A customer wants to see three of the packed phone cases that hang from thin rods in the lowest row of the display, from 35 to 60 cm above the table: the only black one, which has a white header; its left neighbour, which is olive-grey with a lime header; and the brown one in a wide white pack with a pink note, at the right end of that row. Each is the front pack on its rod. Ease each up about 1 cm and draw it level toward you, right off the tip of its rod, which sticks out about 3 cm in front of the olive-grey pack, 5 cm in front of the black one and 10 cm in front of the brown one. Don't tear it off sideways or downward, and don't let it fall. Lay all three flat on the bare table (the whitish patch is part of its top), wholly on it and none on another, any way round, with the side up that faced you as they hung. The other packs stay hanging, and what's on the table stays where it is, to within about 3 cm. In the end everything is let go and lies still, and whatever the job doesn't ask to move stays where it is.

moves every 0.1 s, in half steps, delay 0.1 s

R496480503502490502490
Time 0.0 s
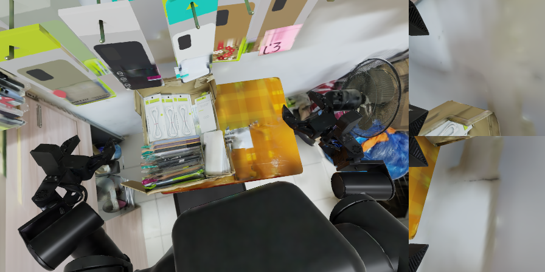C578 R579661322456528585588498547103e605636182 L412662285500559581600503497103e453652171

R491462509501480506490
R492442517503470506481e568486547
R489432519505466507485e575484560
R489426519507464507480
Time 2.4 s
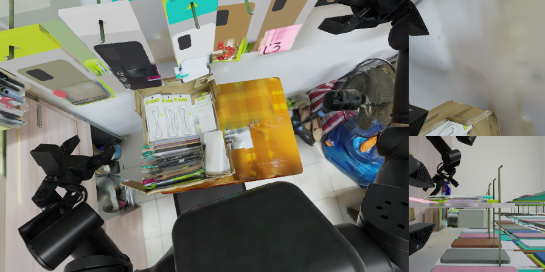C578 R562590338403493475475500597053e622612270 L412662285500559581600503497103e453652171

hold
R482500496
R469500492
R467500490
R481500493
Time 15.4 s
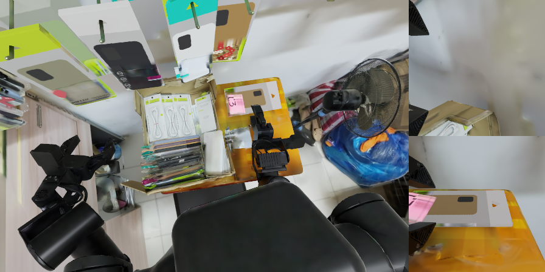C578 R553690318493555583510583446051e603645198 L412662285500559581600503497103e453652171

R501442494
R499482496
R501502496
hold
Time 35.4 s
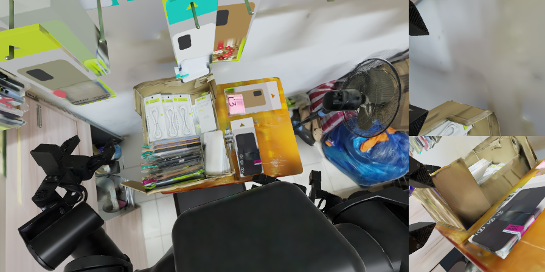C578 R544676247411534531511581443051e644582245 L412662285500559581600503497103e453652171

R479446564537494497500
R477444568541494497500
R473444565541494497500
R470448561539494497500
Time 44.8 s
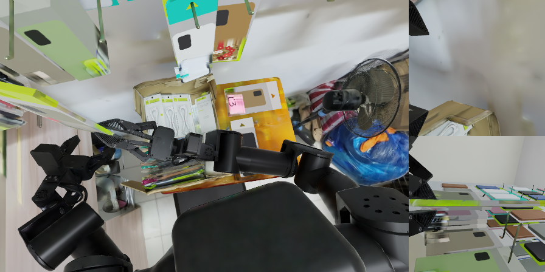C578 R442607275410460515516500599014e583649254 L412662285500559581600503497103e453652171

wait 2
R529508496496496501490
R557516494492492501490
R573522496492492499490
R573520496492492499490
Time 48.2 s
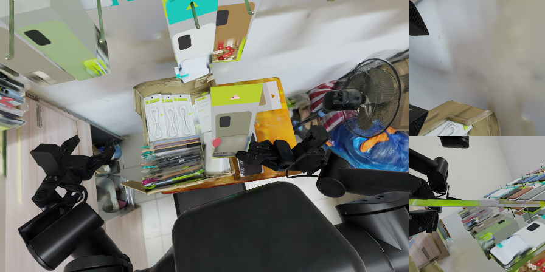C578 R525635268405469504489546588014e642605239 L412662285500559581600503497103e453652171

R567536495485498494490
R543524494490498497490
R541524493489498494490
R555528495482498496490
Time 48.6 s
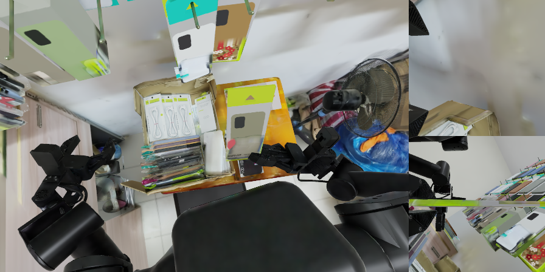C578 R536640267404472505489554583014e643599239 L412662285500559581600503497103e453652171

R567538495481498493490
R541526493489498494490
R539528495486498496490
R553532497480498497490
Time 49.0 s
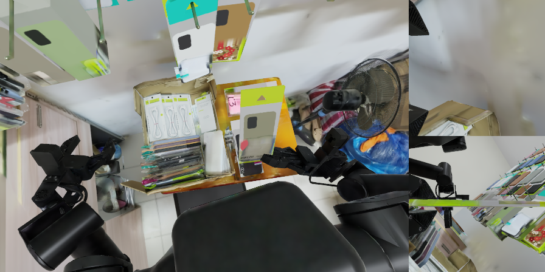C578 R546646266403475507489563577014e644594240 L412662285500559581600503497103e453652171

R563542494477500493490
R539526495485500494490
R539528495482498496490
R551536499476498495490
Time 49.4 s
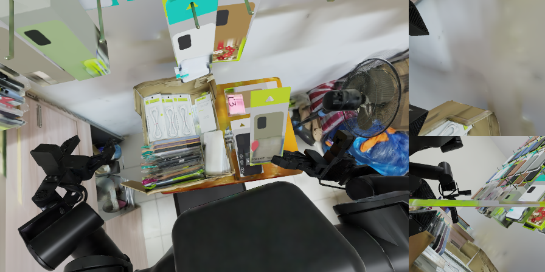C578 R555652266403479510491573567014e645592240 L412662285500559581600503497103e453652171

R557542499477500493490
R555542499474500495490
R555548499471500494490
R542538502476500495490
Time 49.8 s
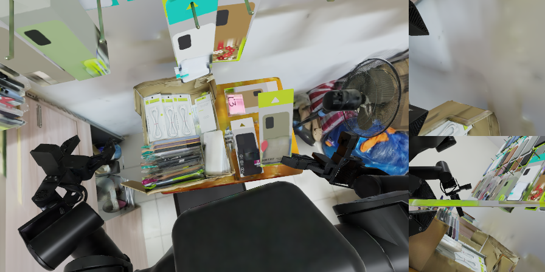C578 R566660266402485513494585553014e645590240 L412662285500559581600503497103e453652171

R542538502476498495490
R548546504468498496490
R533532508480500495490
R529532510480502497490
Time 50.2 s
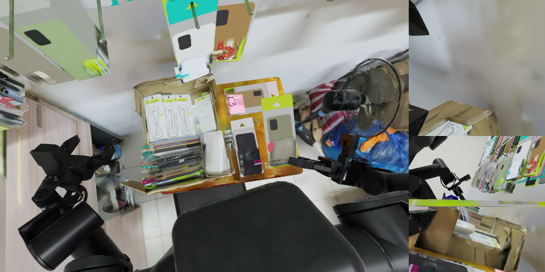C578 R575668266401491514497594535014e645591240 L412662285500559581600503497103e453652171

R537542509468500496490
R543552512462500495490
R540548515466500496490
R522528513482502498490
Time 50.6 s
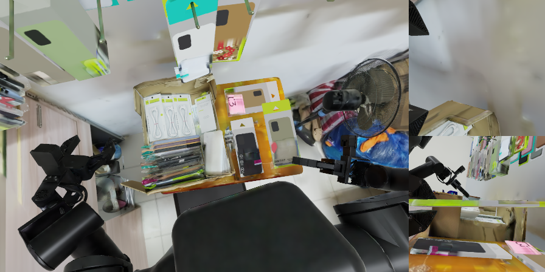C578 R582678266401498516500599512014e644594240 L412662285500559581600503497103e453652171

R519524513484502498490
R519528511478500499490
R521530511478500497490
R511516511490500499490
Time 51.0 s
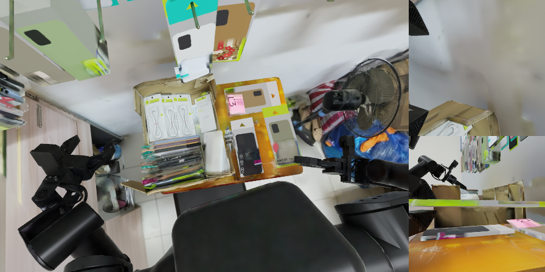C578 R587684267401503516502600496014e644599239 L412662285500559581600503497103e453652171

R509514509492500499490e497518490
R509514509490500501490e497520490
R511516508488502498490
R509512505490502499490
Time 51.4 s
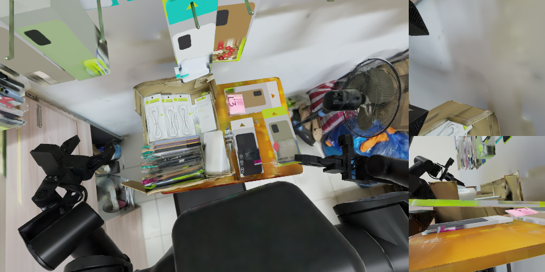C578 R589687269401505515503599488014e643602238 L412662285500559581600503497103e453652171

R507510507492502499490
R507512507492500501490
R507512507492500501490
R505506509
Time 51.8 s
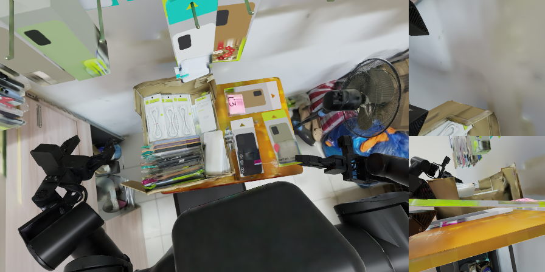C578 R590690269401507515504598480014e642605238 L412662285500559581600503497103e453652171

R501500506
R499498504
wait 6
R492502485500504498490
R484504468500508498490
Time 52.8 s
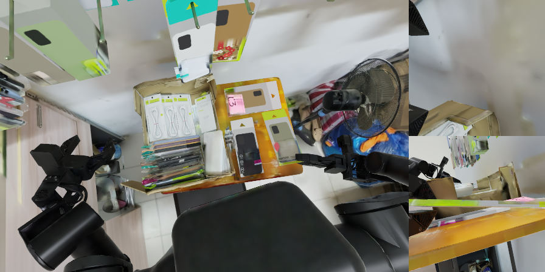C578 R590690270402507516503598480014e642606238 L412662285500559581600503497103e453652171

R488504466498504500514
R497504479496500499507
R501502496498500498505
hold
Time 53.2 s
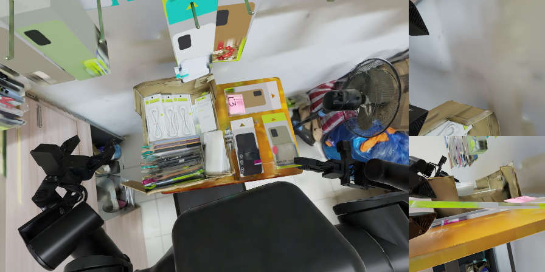C578 R589691266402507519503598480021e642604237 L412662285500559581600503497103e453652171

hold
hold
R500500498492500499505
R500500498482500498505
R500500498478500497510
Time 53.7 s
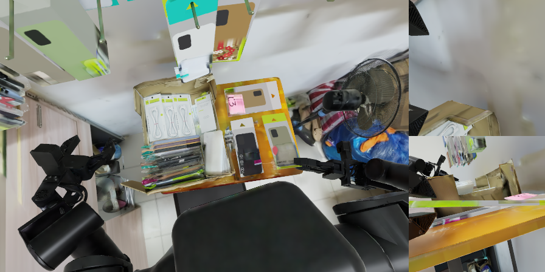C578 R589691265402509518504597475022e643603237 L412662285500559581600503497103e453652171

R500500500478500495508
R498502500478500495511
R498500502480500497508
R497500504480500497511
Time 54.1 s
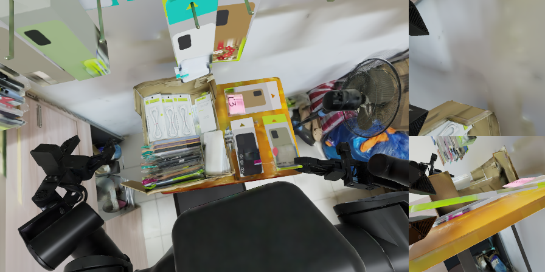C578 R588691264402514517507591460033e643601239 L412662285500559581600503497103e453652171

R499502506480500495508
R499504506480500495510
R499504506480500497507
R499504506480500497509
